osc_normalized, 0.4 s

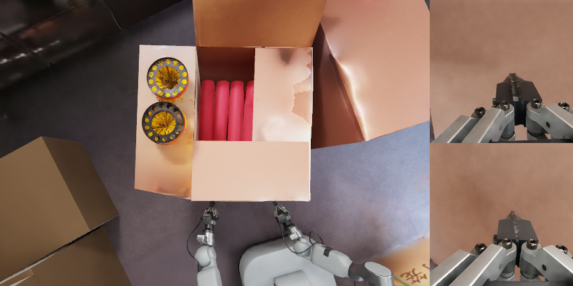R 442 -6 398, 93 21 -31, 31 -90 32, 0. L 527 324 450, 82 -34 -46, -17 -91 37, 0. Camera 723 268 1794, 8 -2 -100, -24 -97 0

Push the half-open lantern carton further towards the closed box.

[0.040, 0.084, -0.039, -0.007, -0.002, -0.095, 1.00, 0.062, 0.222, 0.059, 0.003, 0.064, -0.245, 1.00]
